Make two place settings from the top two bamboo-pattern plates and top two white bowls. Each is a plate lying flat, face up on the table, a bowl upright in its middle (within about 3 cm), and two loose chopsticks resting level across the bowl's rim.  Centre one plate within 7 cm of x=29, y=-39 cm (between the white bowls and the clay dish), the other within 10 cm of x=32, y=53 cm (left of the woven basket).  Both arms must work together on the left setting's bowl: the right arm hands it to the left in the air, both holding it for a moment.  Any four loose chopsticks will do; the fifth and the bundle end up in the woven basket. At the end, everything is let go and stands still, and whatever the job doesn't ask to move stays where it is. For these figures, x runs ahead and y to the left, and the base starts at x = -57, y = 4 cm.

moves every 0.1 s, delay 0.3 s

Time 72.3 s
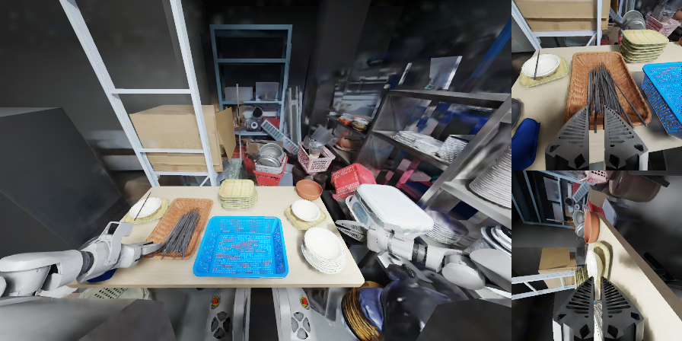C533 R598649360437535569523594473014e618580243 L397647334507578563599500489033e384540206 E500533

L499499502
hold
hold
hold
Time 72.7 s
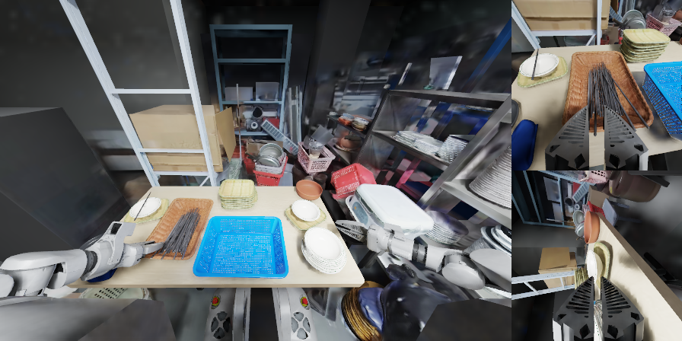C533 R598649360437535569523594473014e618580243 L397648335507578563599500489033e384541208 E500533

L499508508500501500490
L500516515500502500490
L501517518500501500489
L501515518500501501494
L501513517
L500511515
L499505510501500500485
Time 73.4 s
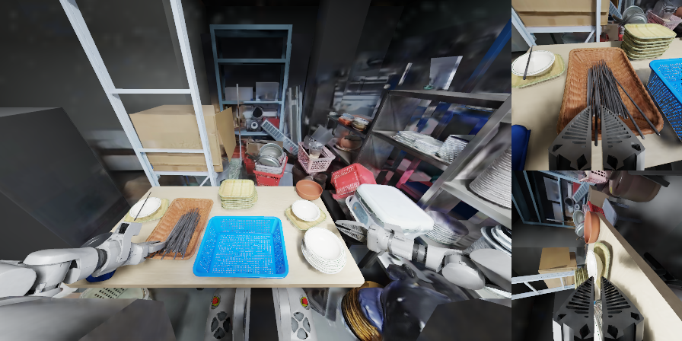C533 R598649360437535569523594473014e618580243 L397654339508578562599500487019e382543213 E500533

L499500505501500500485
hold
hold
hold
